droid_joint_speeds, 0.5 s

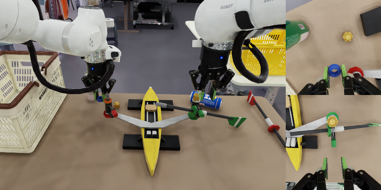R joints 10 -5 11 -118 1 114 17, 490 -208 195, -1 0 -100, 10 -100 0, 33. L joints -24 24 4 -95 -1 120 -5, 626 171 84, 0 1 -100, -23 -97 -1, 27. Camera -93 -8 585, 83 1 -56, 2 -100 2

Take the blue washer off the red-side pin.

[0.00, 0.00, 0.00, 0.00, 0.00, 0.00, 0.00, 0.63, 0.04, 0.11, -0.03, -0.02, 0.01, 0.12, 0.20, 1.00]
